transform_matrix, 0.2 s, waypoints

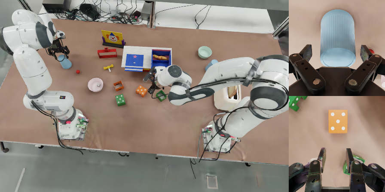R 214 -29 178, 17 30 -94, 87 -49 0, 34. L 466 711 86, -34 -7 -94, 21 -98 0, 85. Camera -292 -4 1190, 40 2 -92, 8 -100 2
right matrix: 0.465 0.869 0.166 0.214 0.817 -0.494 0.298 -0.029 0.341 -0.003 -0.940 0.178; gripper: 0.034
left matrix: 0.919 0.207 -0.336 0.466 0.193 -0.978 -0.075 0.711 -0.344 0.004 -0.939 0.086; gripper: 0.085

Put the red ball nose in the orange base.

left matrix: 0.922 0.204 -0.329 0.472 0.190 -0.979 -0.076 0.708 -0.338 0.008 -0.941 0.116
